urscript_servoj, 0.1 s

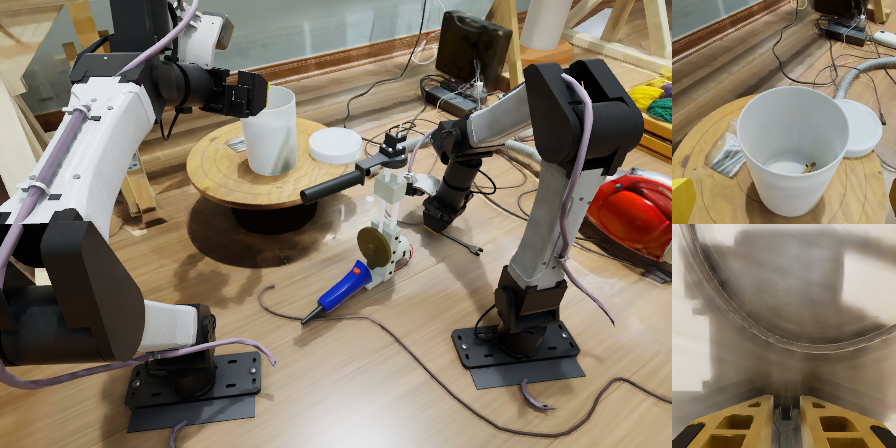R joints 5 95 52 -38 -5 -36, 293 -217 13, 12 11 -99, 67 -74 0, 12. L joints -5 57 67 -35 23 10, 308 171 341, 80 -46 -39, -49 -87 1, 93. Camera -339 86 615, 74 -10 -67, -13 -99 0
servoj([0.0960, 1.6667, 0.8993, -0.6696, -0.0896, -0.6335]) # right
rq_move(223) # right
servoj([-0.0829, 0.9971, 1.1613, -0.6053, 0.4098, 0.1695]) # left
rq_move(2) # left

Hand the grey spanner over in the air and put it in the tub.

servoj([0.0977, 1.6611, 0.9106, -0.7080, -0.0787, -0.6327]) # right
rq_move(236) # right
servoj([-0.0808, 1.0375, 1.1986, -0.5945, 0.3968, 0.1437]) # left
rq_move(15) # left
